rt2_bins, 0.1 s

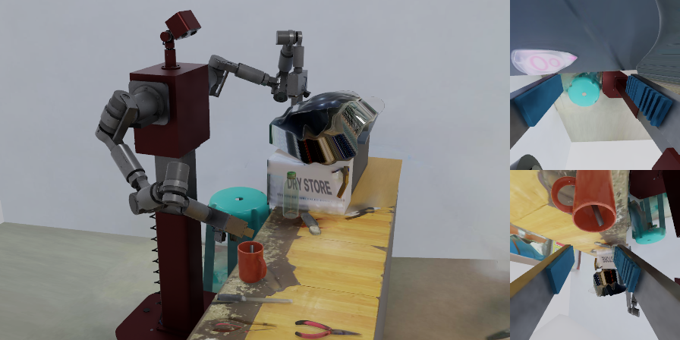R 438 -442 173, 28 77 -57, -94 35 0, 49. L 360 388 312, 0 -3 -100, 0 -100 3, 74. Camera 947 -1740 862, -32 88 -34, 94 34 0

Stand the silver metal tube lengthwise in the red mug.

0 126 123 130 128 128 129 84 128 128 128 128 128 128 0
